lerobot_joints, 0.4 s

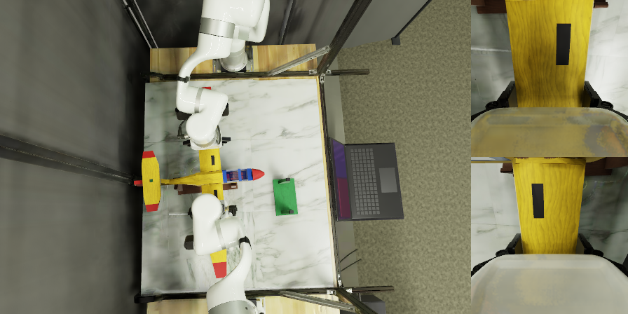R joints -12 -2 -57 0 62 162, 104 -106 194, 0 -4 -100, 100 6 0, 76. L joints 13 -10 -50 -1 61 190, 89 139 190, 0 4 -100, -100 -6 0, 76. Camera 16 134 1284, -1 -17 -98, -100 3 0
{"right_j1.pos": -12.5, "right_j2.pos": -2.5, "right_j3.pos": -57.0, "right_j4.pos": -0.2, "right_j5.pos": 61.6, "right_j6.pos": 162.2, "right_grip.pos": 85, "left_j1.pos": 13.4, "left_j2.pos": -9.6, "left_j3.pos": -49.6, "left_j4.pos": -0.7, "left_j5.pos": 61.5, "left_j6.pos": 190.1, "left_grip.pos": 85}

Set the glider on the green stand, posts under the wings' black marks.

{"right_j1.pos": -10.6, "right_j2.pos": -4.0, "right_j3.pos": -59.7, "right_j4.pos": -0.2, "right_j5.pos": 65.5, "right_j6.pos": 164.0, "right_grip.pos": 40, "left_j1.pos": 11.5, "left_j2.pos": -12.4, "left_j3.pos": -51.0, "left_j4.pos": -0.6, "left_j5.pos": 65.4, "left_j6.pos": 188.1, "left_grip.pos": 39}
